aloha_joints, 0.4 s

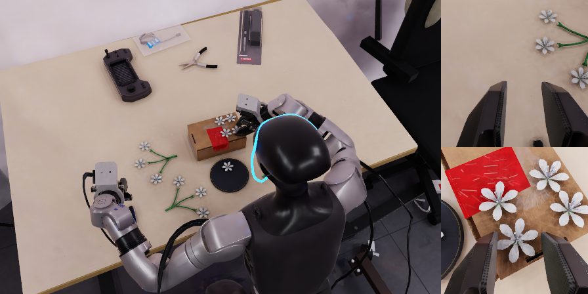R joints -60 -39 30 9 23 54 46, 365 -52 72, 33 62 -71, 87 -49 -2, 33. L joints -13 53 30 -2 -20 50 -49, 308 315 94, 77 -26 -58, -31 -95 1, 27. Camera -301 267 1070, 52 -20 -83, -36 -93 0
[-0.223, 0.921, 0.518, -0.037, -0.352, 0.878, -0.854, 0.33, -1.052, -0.676, 0.518, 0.162, 0.408, 0.951, 0.808, 0.40]

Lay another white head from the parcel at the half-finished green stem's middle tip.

[-0.223, 0.921, 0.518, -0.037, -0.352, 0.878, -0.854, 0.33, -1.044, -0.674, 0.524, 0.156, 0.408, 0.957, 0.801, 0.42]
